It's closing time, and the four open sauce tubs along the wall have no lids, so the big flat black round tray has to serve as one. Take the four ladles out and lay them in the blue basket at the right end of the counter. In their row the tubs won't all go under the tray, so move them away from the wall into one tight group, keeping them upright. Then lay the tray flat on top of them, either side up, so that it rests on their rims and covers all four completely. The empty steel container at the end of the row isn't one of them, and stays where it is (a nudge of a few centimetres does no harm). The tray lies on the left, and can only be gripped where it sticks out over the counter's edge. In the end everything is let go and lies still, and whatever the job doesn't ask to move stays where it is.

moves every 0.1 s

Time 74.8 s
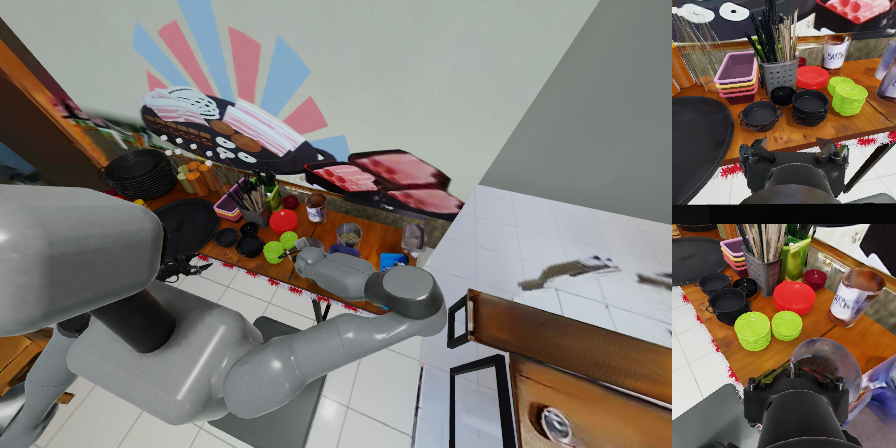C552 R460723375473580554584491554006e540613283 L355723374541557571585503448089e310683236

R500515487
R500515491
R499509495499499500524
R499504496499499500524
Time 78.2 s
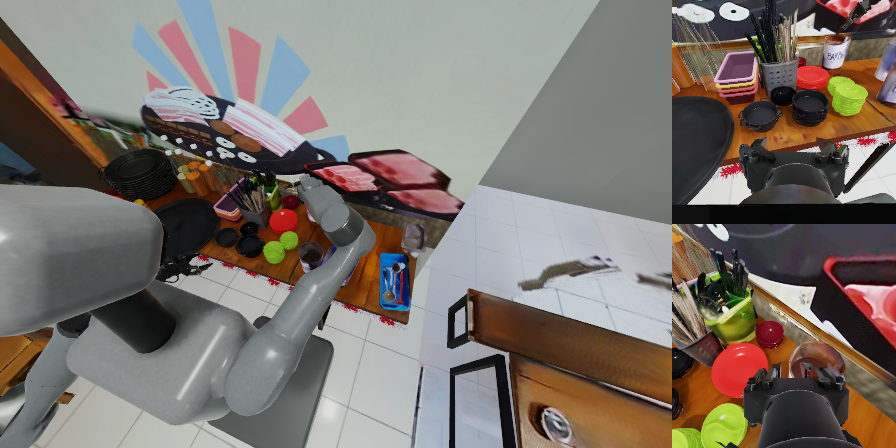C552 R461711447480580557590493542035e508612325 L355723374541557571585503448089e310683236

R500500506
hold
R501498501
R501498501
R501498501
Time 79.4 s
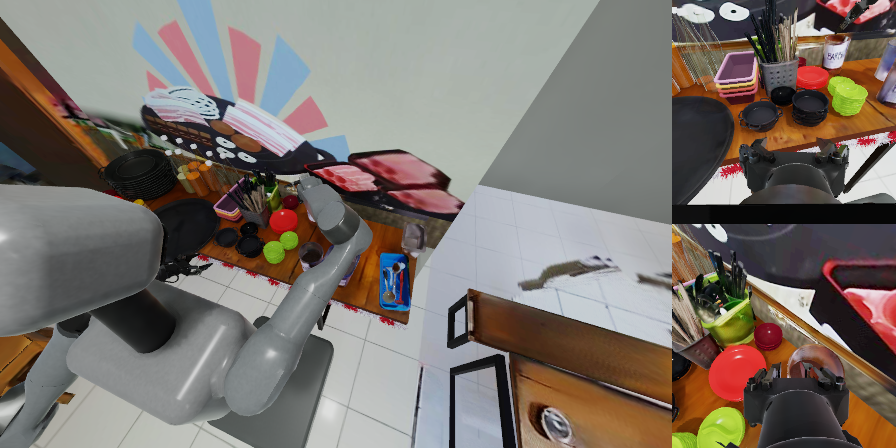C552 R461711449480579558591492542035e506612326 L355723374541557571585503448089e310683236

R498520505
R497529507
R496534507
R496534508499500499500
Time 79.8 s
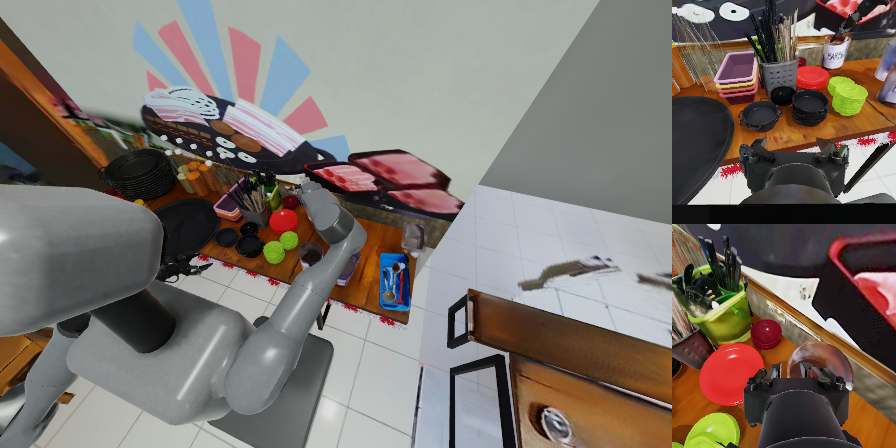C552 R461721452481579558591492542035e504617330 L355723374541557571585503448089e310683236

R497526505
R497518503
R498509501499500500465
R499505500499500500465
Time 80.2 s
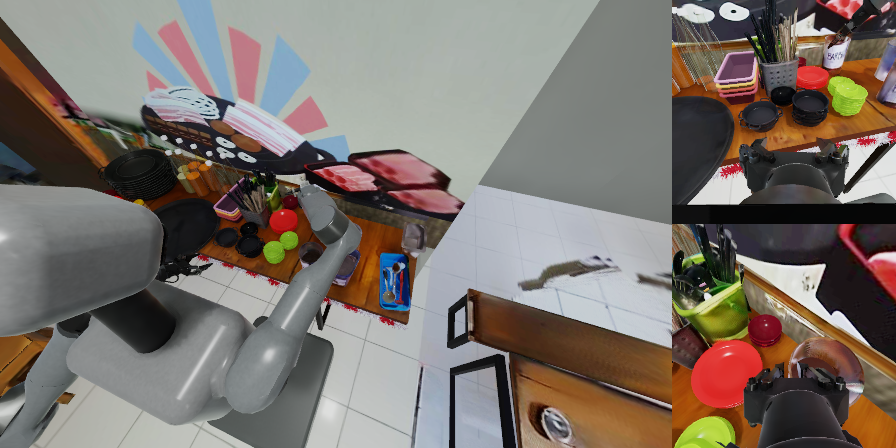C552 R460726453481580557591491541016e501622332 L355723374541557571585503448089e310683236

R499502499500500500476
R500502499500500500493
R499502499500500500493
R499502499500500501493
R500496499
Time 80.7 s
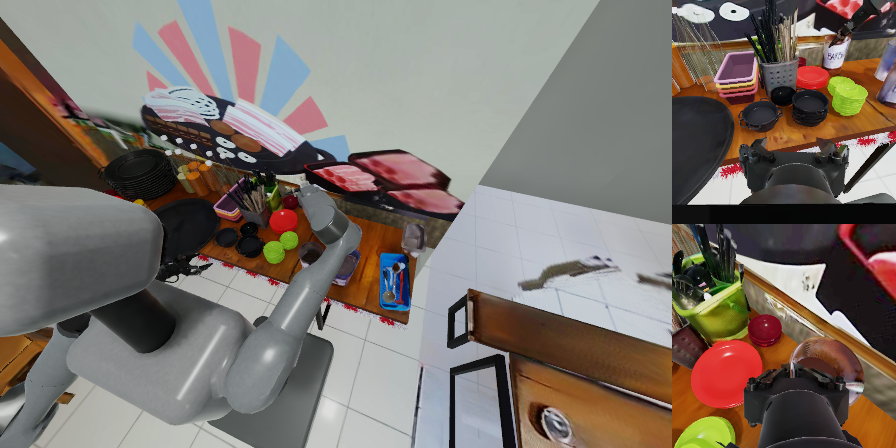C552 R460726453481580557591491541007e501621332 L355723374541557571585503448089e310683236

R499491499
R499486500
R500481502
R500482505
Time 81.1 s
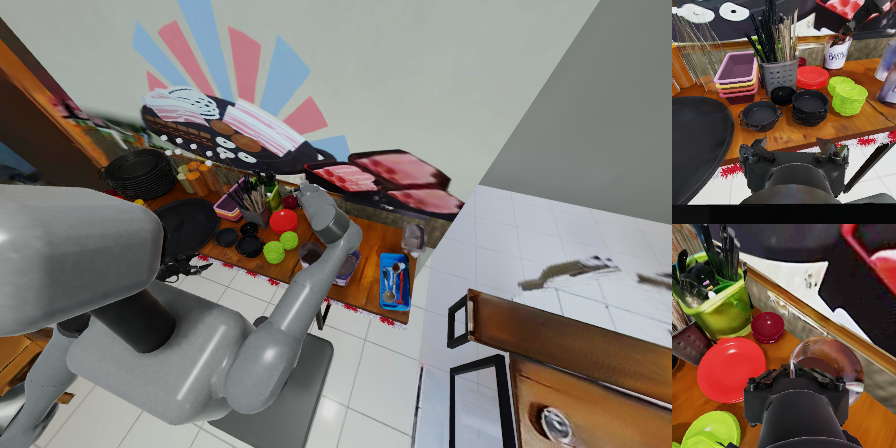C552 R459725451481581555591493542007e502620332 L355723374541557571585503448089e310683236

R501484507
R501487507
R501488507
R501488507
R501488507
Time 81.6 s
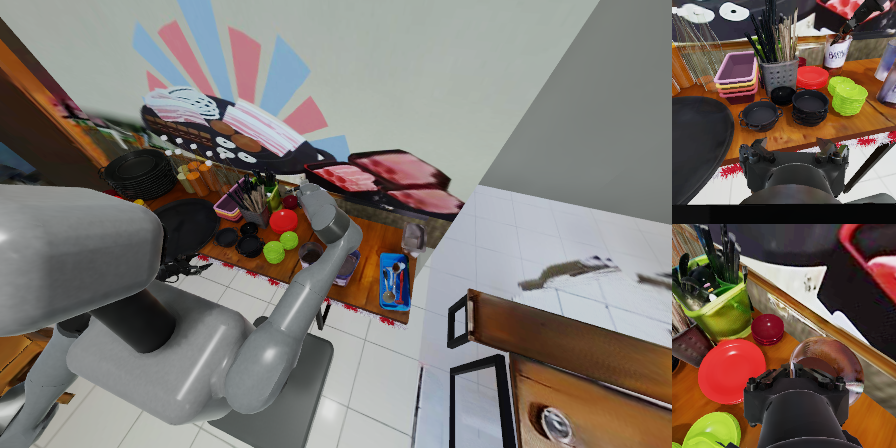C552 R459724452481581556591493542007e502620331 L355723374541557571585503448089e310683236

R501490506
R501494504
R501497502
hold
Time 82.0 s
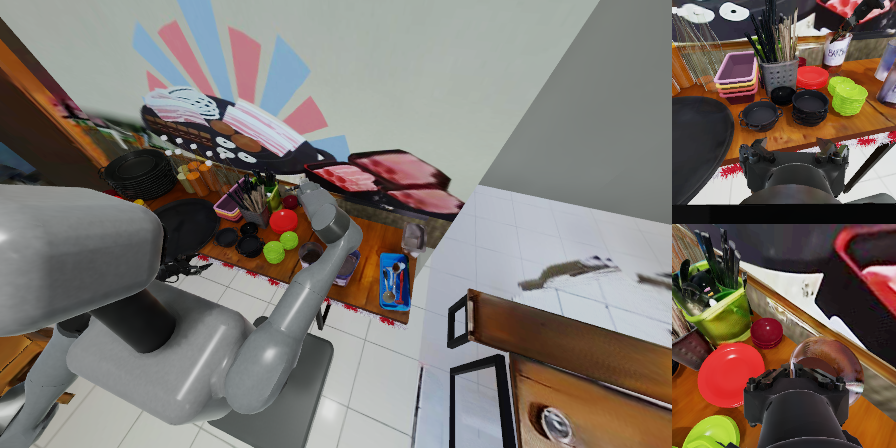C552 R460722453481580557591492542007e503619331 L355723374541557571585503448089e310683236

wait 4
R502500492
R503500485
R507501465
R510501451
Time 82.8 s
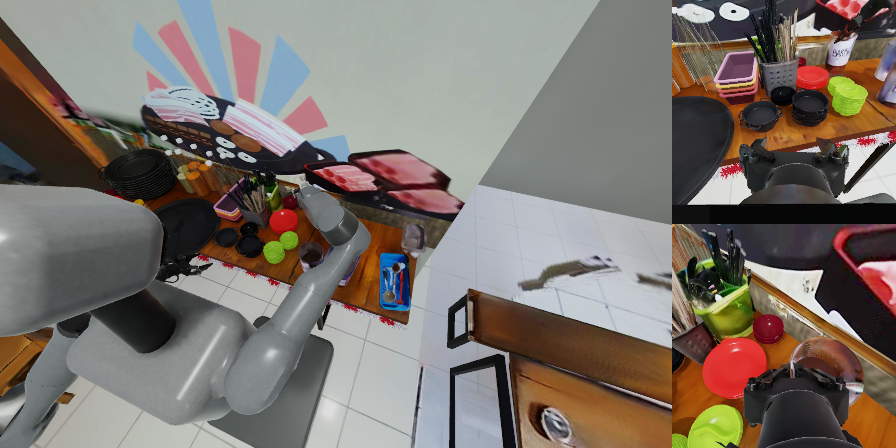C552 R461721445481579558591491541007e508615326 L355723374541557571585503448089e310683236

R514503439
R516502437
R515502436
R515501437
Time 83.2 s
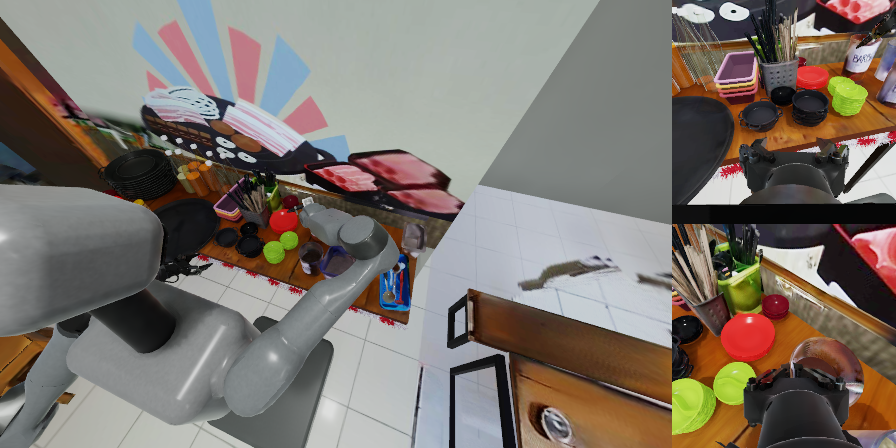C552 R467721421481579558591491541007e522609312 L355723374541557571585503448089e310683236

R513502440
R512503444
R507509462
R504516478e512511489
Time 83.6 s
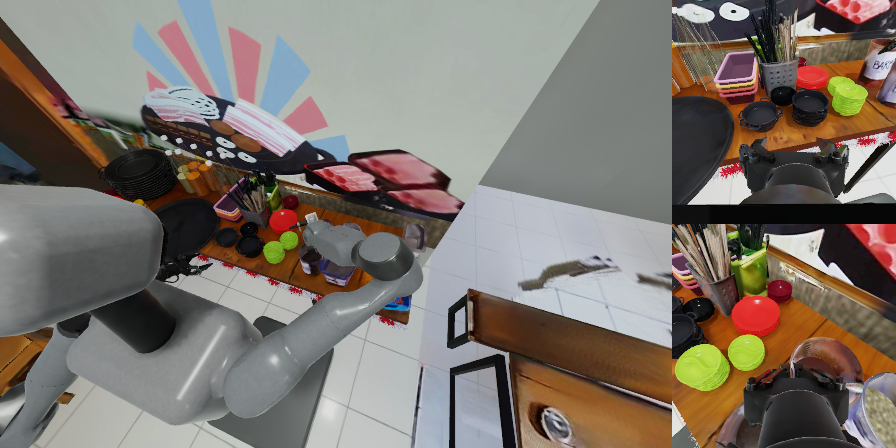C552 R471722404481579558591491541007e530608300 L355723374541557571585503448089e310683236

R501515490e506512498
R498514493
R496508496499499500523
R497503497499499500523
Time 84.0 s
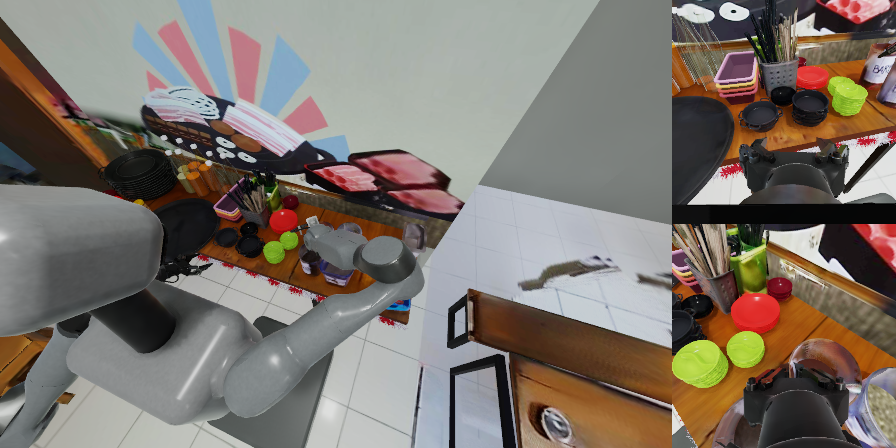C552 R471724404481579559591491541017e532610300 L355723374541557571585503448089e310683236

R498504495498500500519
R498508492497500500506
R498510491
R498510491
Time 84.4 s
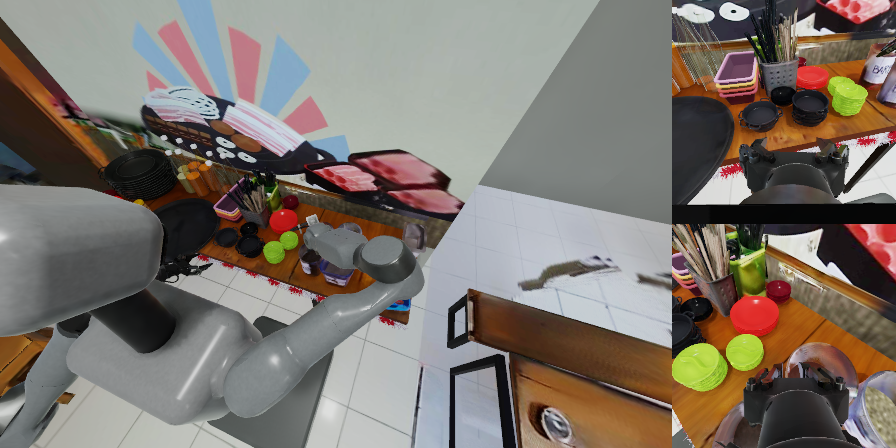C552 R471723405481579559591491541029e531610300 L355723374541557571585503448089e310683236

R498510491
R498510491
R498509492
R498507494
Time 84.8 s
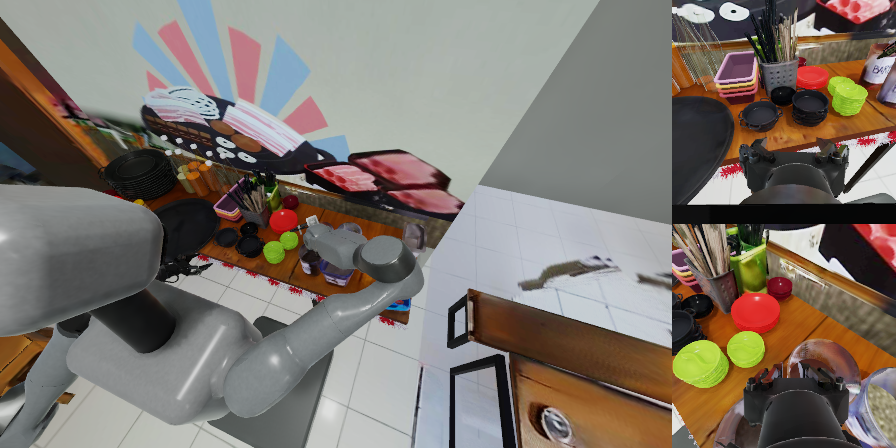C552 R471725403481580558591492541029e531610300 L355723374541557571585503448089e310683236

R499504497
R500502498
hold
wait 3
R500491500 L495502500502500503500
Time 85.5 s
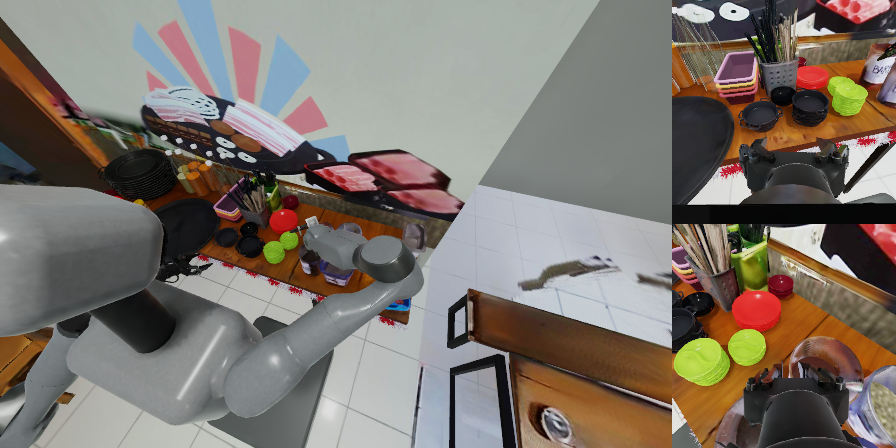C552 R471726402481580557591492541029e531609299 L354723374541557572585505448089e310682235

R500482500 L489504500504500506500
R503461502 L477510498507500512496
R507446502 L467515497510500517500e496472484
R527452501504498501500 L462519495511500520493e497470483
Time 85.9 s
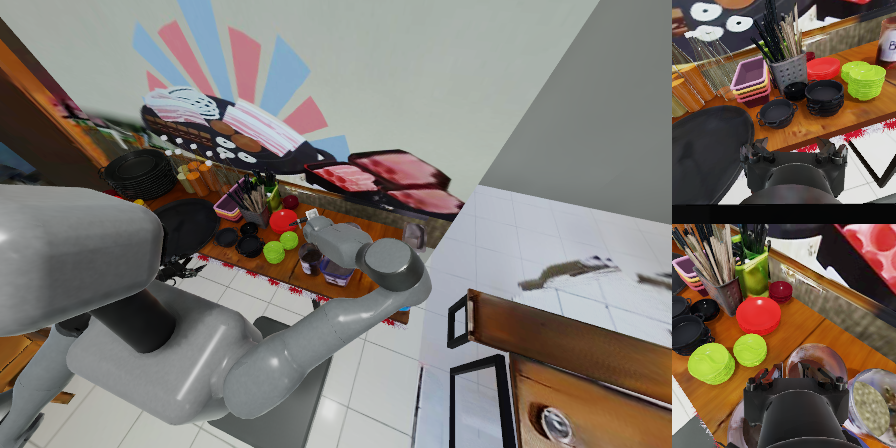C552 R473713401480581556590492543029e533605292 L344726374530553579582529450086e311676231

R546467497505497502500 L461520494511500521495
R566485490503499503500 L460520494512499520493
R572489491503499503500 L459520495512499520495
R576492490503499503500 L459521494511499520493e499488495
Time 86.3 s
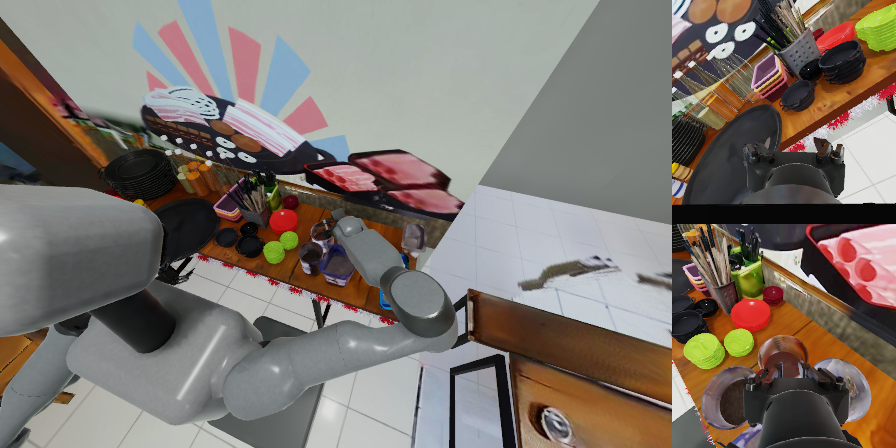C552 R494707396473578557587494549029e541607274 L329732373514543589568561460079e313671226

R576492489504499503500 L459521495512500521495e495491499
R574492486504499503500 L460522494511500521493
R572494484504499503500 L459523494511499520495
R571495481504499503500 L458521495512499520493
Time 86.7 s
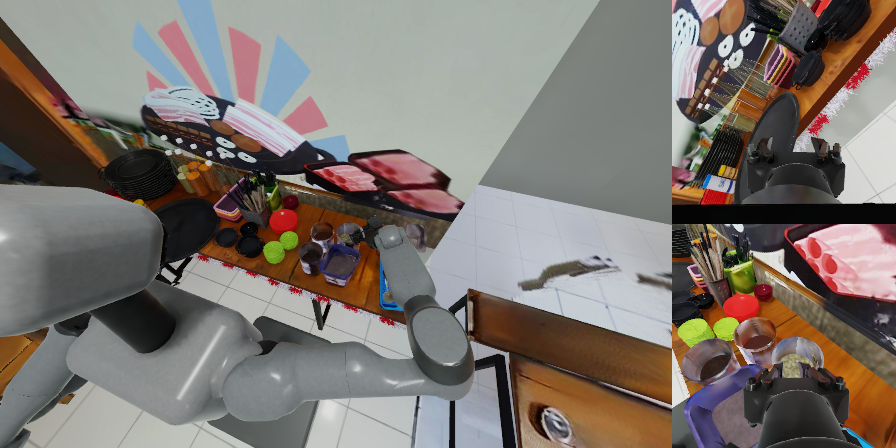C552 R521705389467574559584496553029e545614259 L313740371503527596545586474071e313671226

R571497478504498503500 L457522495512499521495e494513512
R569497474504498503500 L457522495512499521493e490515516
R569499471504498503500 L459523495511500521495
R566500468504498504500 L460522495511500520494
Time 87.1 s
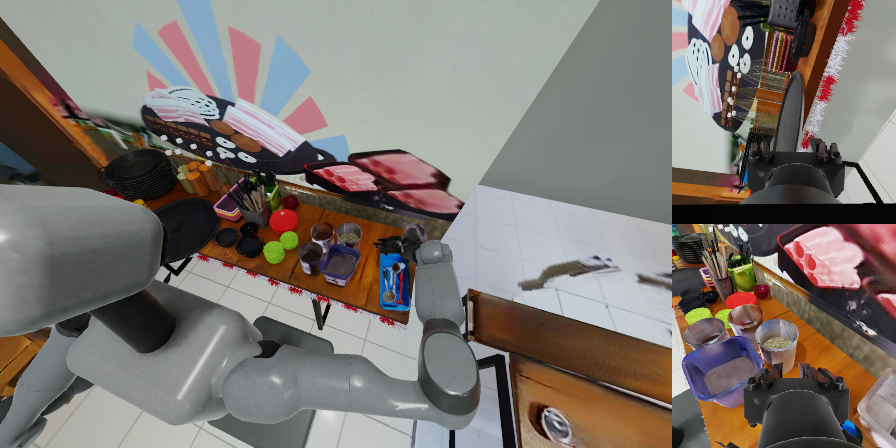C552 R545704378459568560581497559029e546620251 L298747370498508600516598493064e312679232

R566504465503498503500 L460521497511499519500
R563506464503497503500 L470517497508499514500
R561506465502497503500 L479514497504499509500
R546506475 L490507498501500504500e495504508
